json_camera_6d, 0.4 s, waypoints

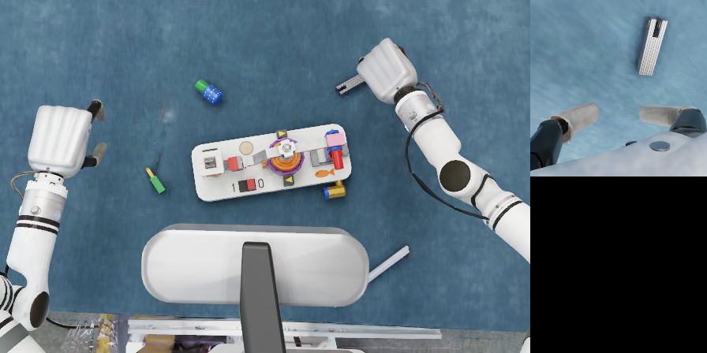R 229 -189 1072, 13 -1 99, -60 -80 7, 36, tips -2 91 129, -16 122 152, -14 79 81, -30 80 71, -46 83 61. L -273 -73 923, 42 -16 90, 6 -98 -20, 36, tips 0 88 127, 20 122 148, 18 80 82, 34 81 71, 54 79 71. Camera 1120, 0 -15 -99
{"right": {"position": [0.229, -0.189, 1.072], "rotation": [-0.788, 0.606, 0.109, -0.602, -0.795, 0.073], "gripper": 0.036, "thumb": [-0.002, 0.091, 0.129], "index": [-0.016, 0.122, 0.152], "middle": [-0.014, 0.079, 0.081], "ring": [-0.030, 0.080, 0.071], "little": [-0.046, 0.083, 0.061]}, "left": {"position": [-0.273, -0.073, 0.923], "rotation": [-0.908, -0.132, 0.398, 0.056, -0.979, -0.198], "gripper": 0.036, "thumb": [0.000, 0.088, 0.127], "index": [0.020, 0.122, 0.148], "middle": [0.018, 0.080, 0.082], "ring": [0.034, 0.081, 0.071], "little": [0.054, 0.079, 0.071]}}

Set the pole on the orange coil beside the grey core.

{"right": {"position": [0.211, -0.230, 1.111], "rotation": [-0.836, 0.521, 0.171, -0.505, -0.853, 0.131], "gripper": 0.033, "thumb": [-0.002, 0.091, 0.129], "index": [-0.016, 0.122, 0.152], "middle": [-0.014, 0.079, 0.081], "ring": [-0.030, 0.080, 0.071], "little": [-0.046, 0.083, 0.061]}, "left": {"position": [-0.273, -0.075, 0.922], "rotation": [-0.908, -0.136, 0.397, 0.058, -0.977, -0.203], "gripper": 0.042, "thumb": [0.000, 0.089, 0.126], "index": [0.020, 0.122, 0.148], "middle": [0.018, 0.080, 0.082], "ring": [0.034, 0.081, 0.071], "little": [0.054, 0.079, 0.071]}}
